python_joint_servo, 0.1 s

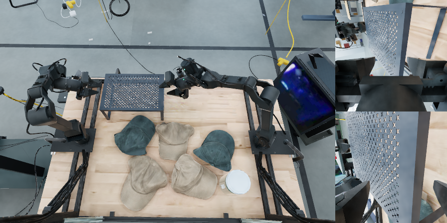R joints -33 113 81 -4 -29 72, 225 36 154, -2 84 -54, -2 -54 -84, 67. L joints 105 82 51 -73 59 17, 217 370 167, 13 -86 -50, -2 50 -87, 67. Camera -294 14 1016, 42 1 -91, 2 -100 0
right.servo_j([-0.576, 1.974, 1.407, -0.076, -0.505, 1.251])
right.gripper.move(0.067)
left.servo_j([1.831, 1.433, 0.895, -1.270, 1.025, 0.299])
left.gripper.move(0.067)

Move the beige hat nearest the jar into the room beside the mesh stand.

right.servo_j([-0.577, 1.971, 1.421, -0.099, -0.507, 1.246])
right.gripper.move(0.068)
left.servo_j([1.829, 1.432, 0.911, -1.293, 1.022, 0.292])
left.gripper.move(0.068)
